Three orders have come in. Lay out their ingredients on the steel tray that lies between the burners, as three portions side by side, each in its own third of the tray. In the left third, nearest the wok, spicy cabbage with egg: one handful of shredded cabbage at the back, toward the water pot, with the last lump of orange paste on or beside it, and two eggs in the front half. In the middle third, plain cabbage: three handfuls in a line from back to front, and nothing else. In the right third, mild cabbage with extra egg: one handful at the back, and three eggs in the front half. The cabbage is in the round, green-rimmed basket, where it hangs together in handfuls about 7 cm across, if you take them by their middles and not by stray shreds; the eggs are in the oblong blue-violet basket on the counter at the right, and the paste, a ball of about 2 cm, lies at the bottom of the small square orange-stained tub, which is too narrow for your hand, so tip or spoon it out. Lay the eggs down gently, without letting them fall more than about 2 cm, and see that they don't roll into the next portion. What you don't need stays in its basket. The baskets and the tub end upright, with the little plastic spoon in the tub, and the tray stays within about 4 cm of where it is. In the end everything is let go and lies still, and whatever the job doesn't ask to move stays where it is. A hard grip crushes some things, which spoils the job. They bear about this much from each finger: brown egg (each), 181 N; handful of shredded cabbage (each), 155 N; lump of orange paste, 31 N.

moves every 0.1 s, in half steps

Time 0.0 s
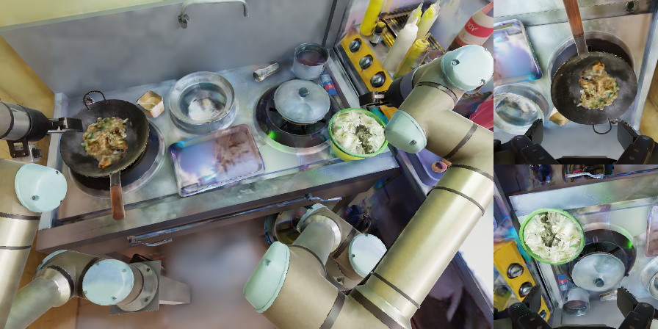C561 R588654384496587549400500492088 L372652363495587549401501488087

R509522521496490498476 L498516524498484498470
R519544541492478496476 L499532548496466496470
R533582574484462493477 L497556586495442492472
R540600591482454493492 L497566604495430490487
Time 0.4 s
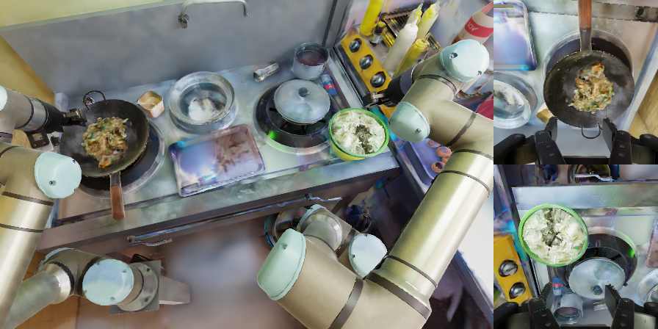C561 R592663393492590543403502477064 L371659373487588545406504465057

R545614605478446493500 L497576618493422488500
R547612605481446491500 L499572618493422490500
R547612605479446491500 L497574616493422490500
R548612603481448491500 L497574616493422490500
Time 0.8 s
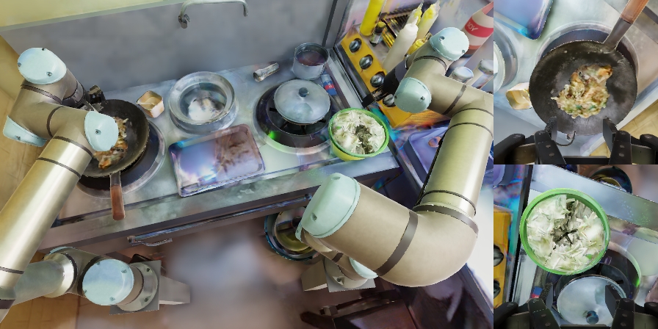C561 R601684412485595526416502446064 L371672394474592531435507425057

R539592587482454493500 L497574616493422488500
R532574568486464493500 L497574616493420488500
R516538537492480496500 L497574616493420488500
R507516516498492498500 L497576614493420490500
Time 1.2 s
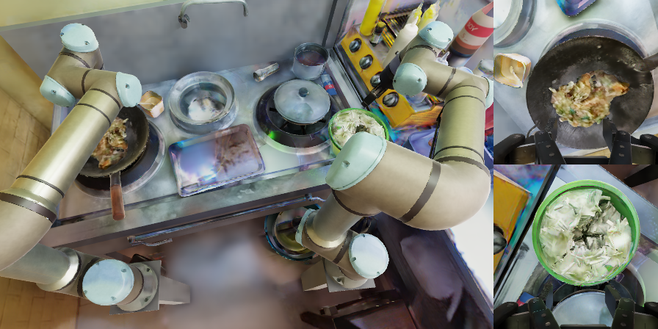C561 R606696423484597516428500430064 L370685415470595512480507402057

L497576616493422490500
L499578616493422490500
L499576616493422488500
L499576614493420488500
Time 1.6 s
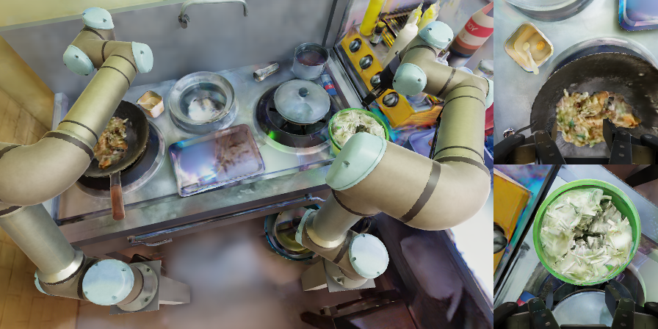C561 R606696423484597516428500430064 L370699436476597494529502404057

L499576614493420488500
L499576616493420488500
L499578616493422488500
L499578616493424490500
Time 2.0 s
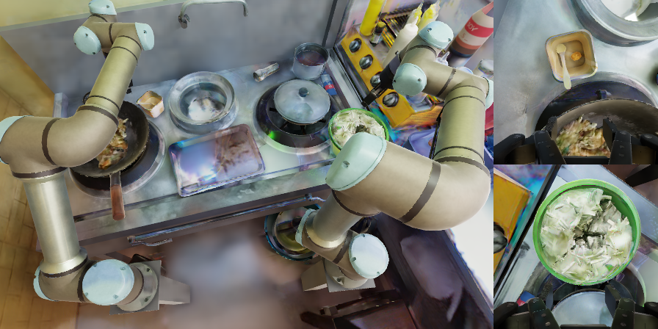C561 R606696423484597516428500430064 L370712457490598481571494430057

L500566598494452494500
L499554580496480498500
L499532542
L499516518
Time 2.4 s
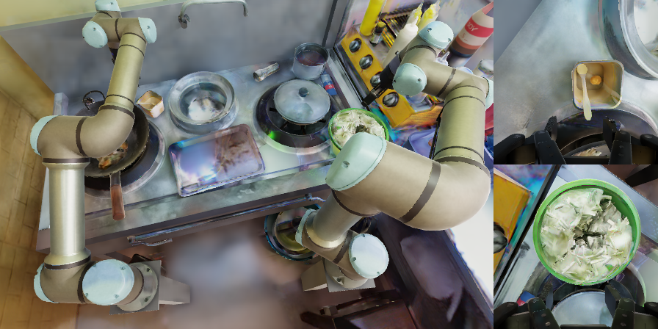C561 R606696423484597516428500430064 L370721470495597478581491442057

hold
hold
hold
hold
R489524477494502496500 L506526500498500502500
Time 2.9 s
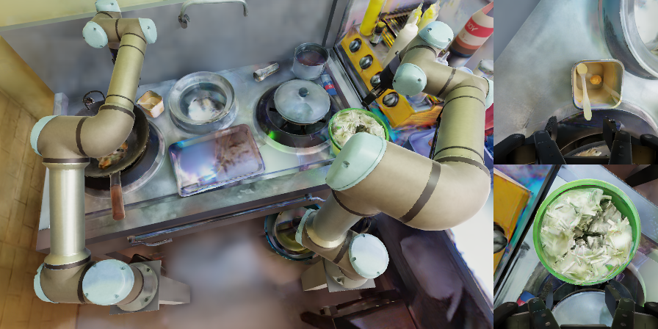C561 R606696423484597516428500430064 L370721469494597478581491442057

R481548457491502491500 L512552501492498505500
R465586424483504485500 L520596499485498511500
R458604409481504483500 L522620497479498515500
R456618409479504481500 L514616493481500513500
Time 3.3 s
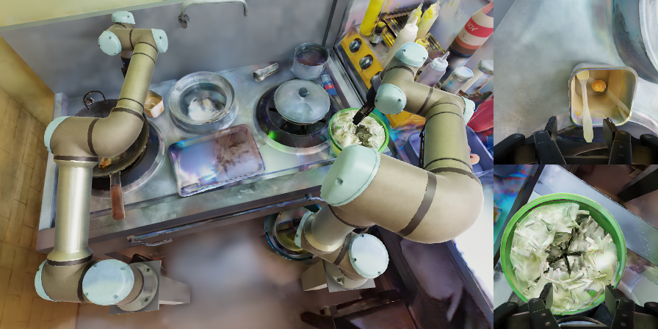C561 R600711409493600507427500432064 L373737469488594469582491443057

R465616424481504481500 L504598492485500511500
R481594459487502487500 L499566492490500507500
R491574481494502496500 L498554494492498505500
R500552500 L498540494
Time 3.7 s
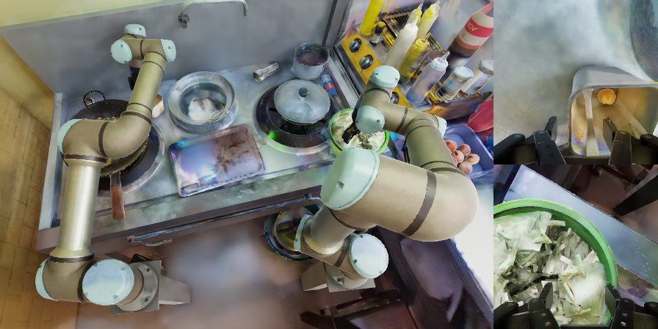C561 R596727402500600500426500433064 L372749468484592463583492444057

R498546498 L498540496
R500542500 L500526496498500502460
R500542500 L500508500500500500460
R500528500498500500460 L500504498500500500460
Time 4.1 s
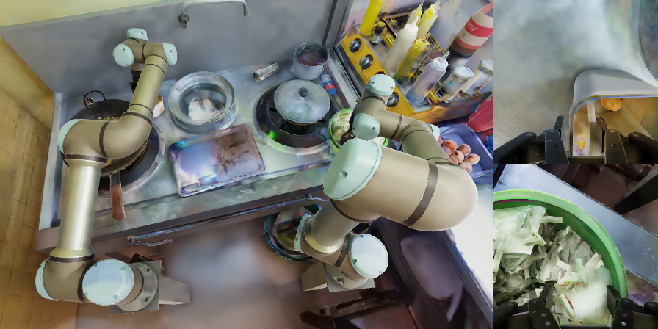C561 R596735402500600500426500433064 L372752468484591462583492445032

R500514500498500500460 L502506498500502500460
R498502498498500500460 L500500500500500500475
R500500500500500500460 L500498500500500500483
R500500500500500500460 L502502500500500500483
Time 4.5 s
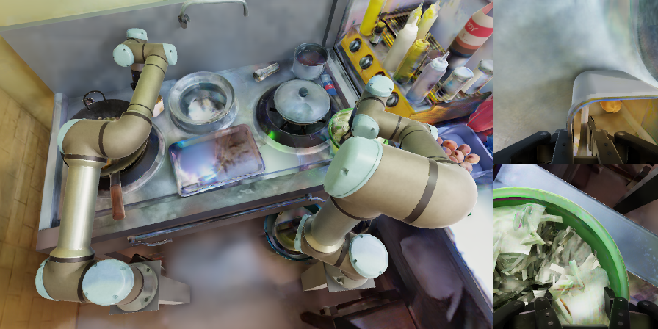C561 R596736402500600499426500433055 L372752468484591463583492444017

R500500500500500500460 L500504498498500500483
L500486502
L502474504
R500478500 L504452504510500499490
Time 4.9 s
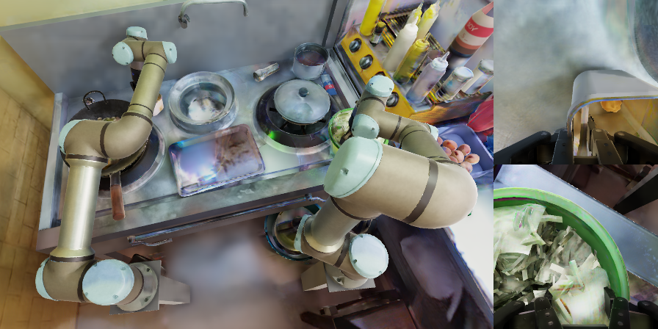C561 R596735402500600499426499433055 L372750468484591463583492444016

R500454500 L506434506520500497490
R500418502 L507404508532500496490
R500402502 L509386515536500494490
R502406502 L507398510532500494490
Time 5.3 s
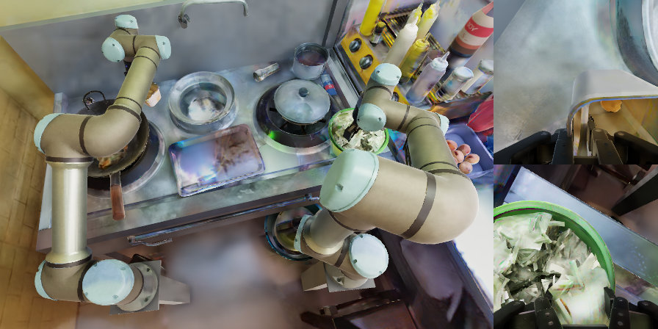C561 R596722402500600499426499433055 L374733470487597480583500444016

R502422500 L505416510526500496490
R500458500 L502456504514500497490
R500480502 L500482502
hold
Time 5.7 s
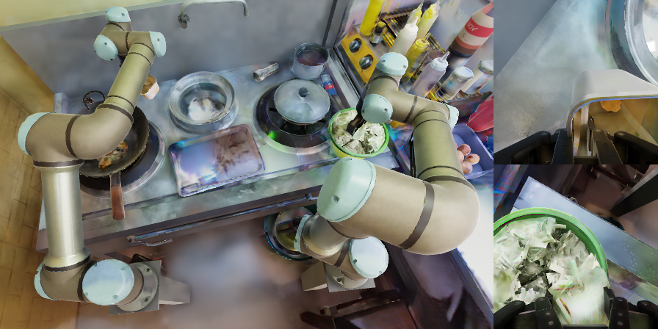C561 R596715402500600499426499433054 L374725471488599489583503444016

hold
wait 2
L519474485508500501490
L536450472516502499490
L542422443526474500490
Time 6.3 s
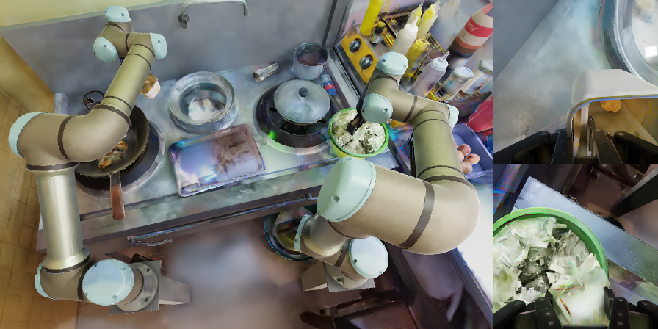C561 R596714402500600499426500433054 L378720467489599495583507445016

L531414428532446498490
L526422399532424500490
L529436390528424504490
L530466374524422508490
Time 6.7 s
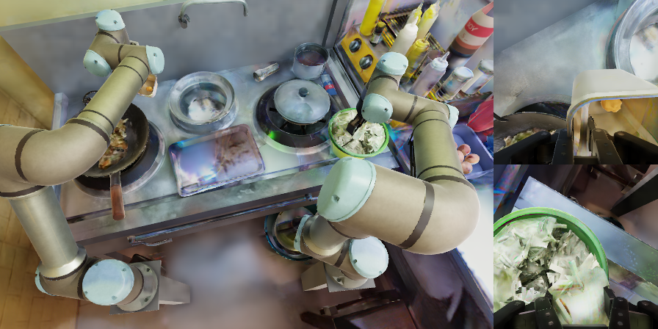C561 R596714402500600499426500433054 L383708450487599508598514487016

L533486366523422510490
L533512358521422511490
L535520356519424515490
L537526358519424519490
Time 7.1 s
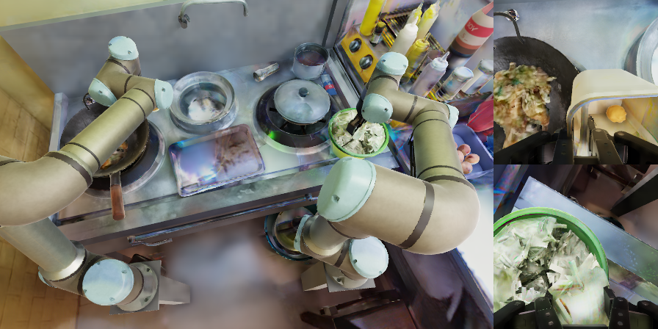C561 R596714402500600499426500433054 L389709424474596511591521537016

L543524360520426525490
L551522365520428531490
L554522369518430535490
L556530377514430539490
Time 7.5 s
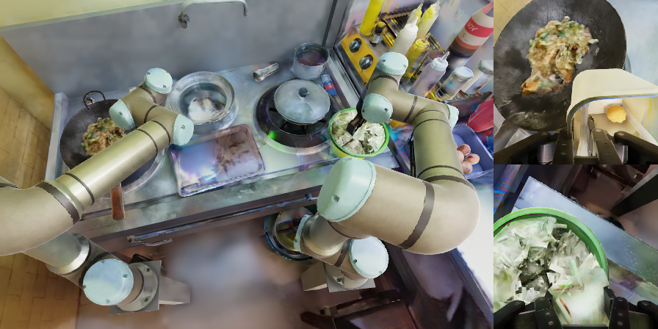C561 R596714402500600499426500433054 L398714400451587505560529575016

L555540385511430541490
L552556403505434544490
L551564419503438546490
L539576446498462560490
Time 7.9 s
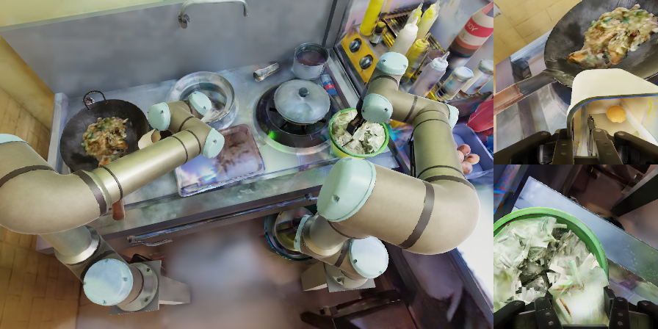C561 R596714402500600499426500433054 L407724383431570484516537592016

L530584464495484572490
L521580481492500570490
L519568485494500560490
L516536493495500544490
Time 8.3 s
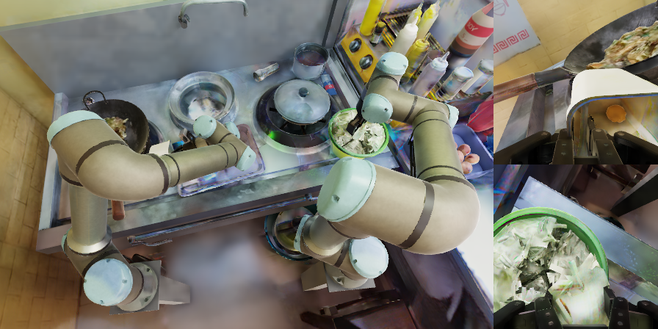C561 R596714402500600499426500433054 L411737379409537479496542590016

L516512499496502538490
L516494503496500532490
L518494503496500532490
L518496501496500530490
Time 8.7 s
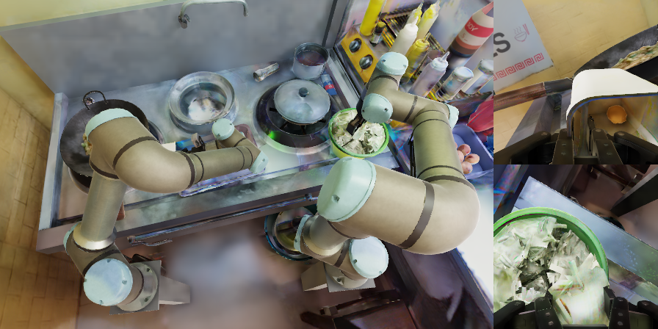C561 R596714402500600499426500433054 L414737379404516478487543589016

L518498501496502530490
L518496501496500530490
L518492503496500532490
L518484503496500532490
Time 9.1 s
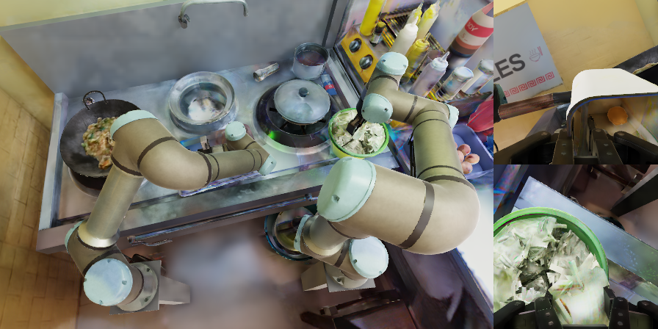C561 R596714402500600499426500433054 L417735379403497478479542588016

L518480501496502532490
L514486501499500520490
L506494500499500508490
hold
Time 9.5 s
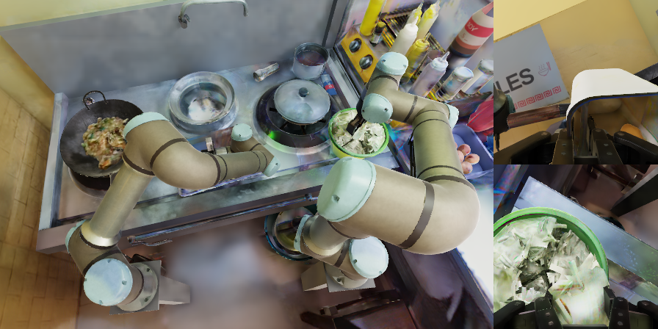C561 R596714402500600499426500433054 L419733380403486478474540588016

hold
hold
hold
hold
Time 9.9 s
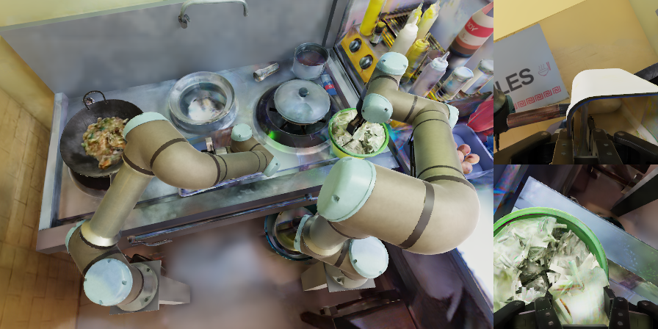C561 R596714402500600499426500433054 L419733380403486478474540588016

hold
L488480503504500476490
L476460504505500452490
L465444508508500430490
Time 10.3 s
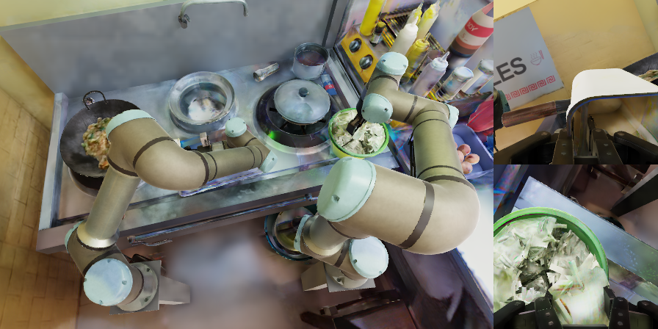C561 R596714402500600499426500433054 L416729380403505478482542589016

L465446510509502426490
L465450510509500422490
L469454510509500424490
R472502504 L465462522505516428490
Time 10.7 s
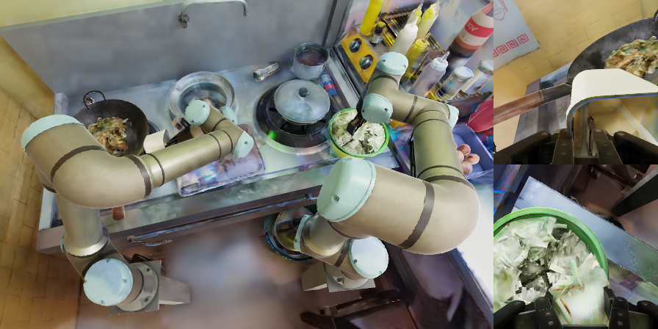C561 R596714402500600499426500433054 L410720382416550480503541591016

R445502509 L458466537502536430490
R399506518 L452462561498556442490
R376506522 L451456577495560452490
R352508527 L452460595493564459490
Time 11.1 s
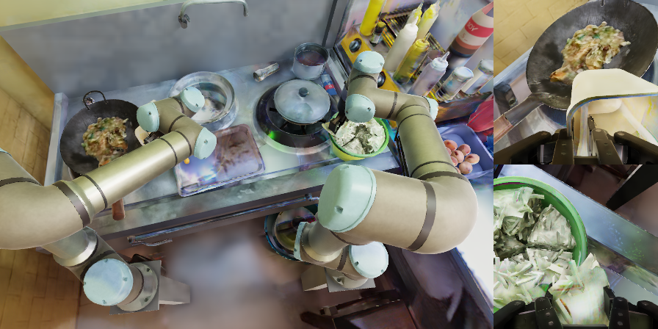C561 R578715405500600499426500433054 L402713393437577503546534582016

R352506527 L449466603489566459490
R348508528 L453478613482566461490
R350508527500502500490 L456486617478566463490
R350508527 L462488626476566468490
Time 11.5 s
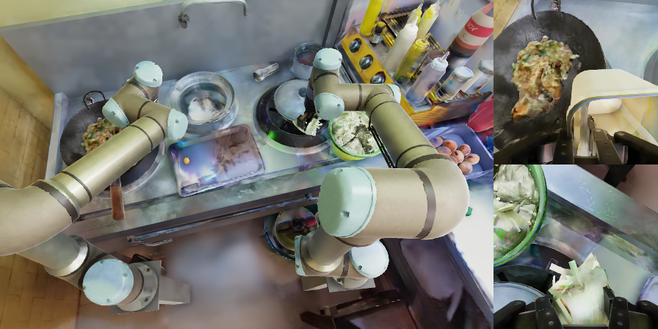C561 R550717410500600499425500433054 L393709414462591515581525552016

R350508527 L466488626476570472490
R350508529 L474484631477572481490
R348508528 L478482631477574483490
R350508527 L482488629477574489490
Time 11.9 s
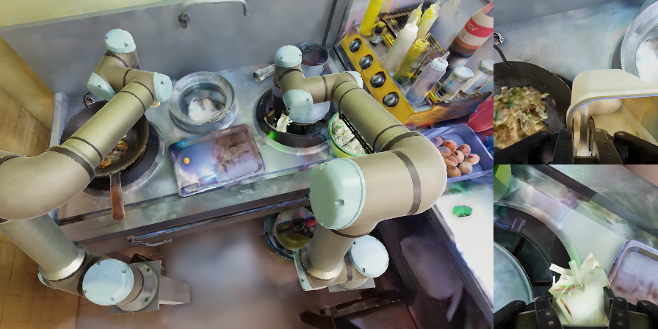C561 R523718415500600500425500434054 L388706437481597514598518507016

R350510525500502500490 L480494627477574490490
R352520525 L480510619474574494490
R352526527 L479518615474574494490
R366556524 L469542602470564498490
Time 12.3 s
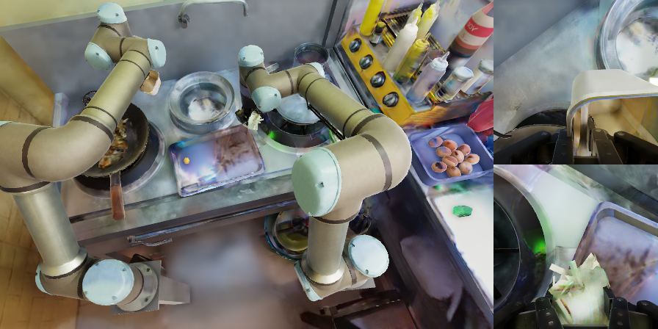C561 R496722420500600500425500434054 L384707458490599505591511460016

R380580520 L460558596468552500490
R427620511 L448604569462528504490
R464636506 L443636548458512505490
R496626500 L457662513455500507490
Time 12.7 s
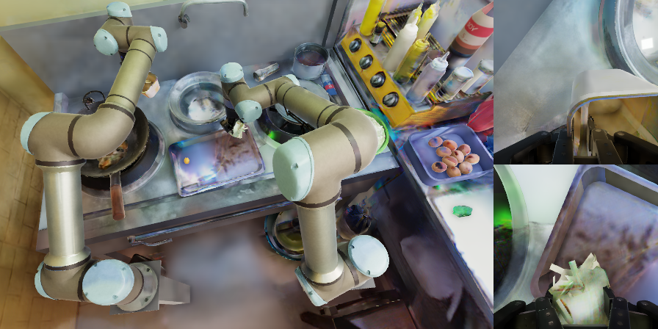C561 R483742423500600500425500434054 L375725470487598483582501443016

R500602498 L474664494457500507490
R502568498 L491636479466500506490
R502554498 L493606484474500504490
R502526500 L497568490486500501490
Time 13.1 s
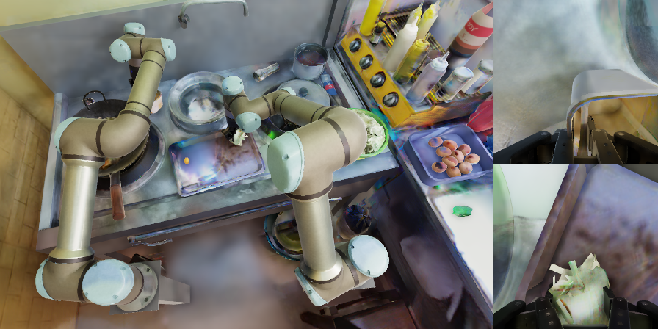C561 R483754423500600500425500434054 L373747468484592464582492444016

R502512498 L498554494494500502490
L498528498
L500510500
hold
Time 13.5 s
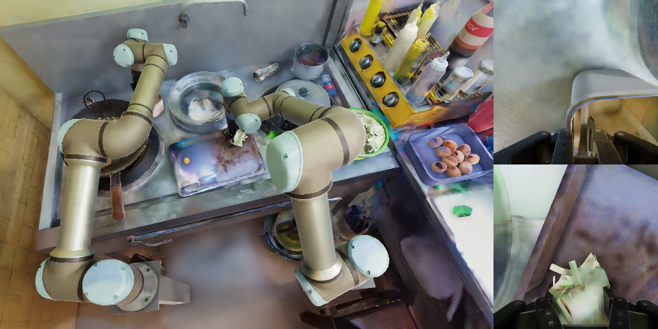C561 R483755422500600500425500434054 L372752467484591462583492444016

hold
hold
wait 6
R500500500500502500516 L500502500500500500529
R500502500500502500516 L500502500500500500529
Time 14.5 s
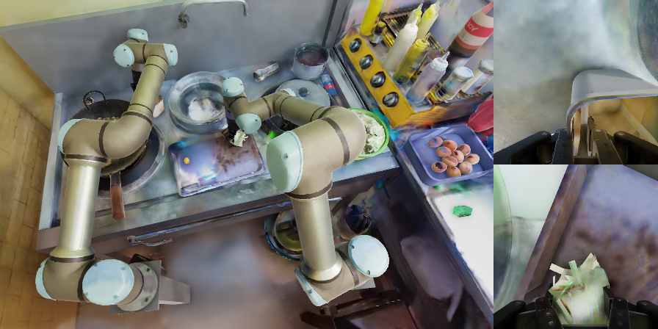C561 R483755422500600500424500435055 L372752467484591462583492444021

R500500500500502500516 L500500500500500500529
R500500500500500500513 L500500500498500500520
R500480500 L500500500498500500507
R500458500
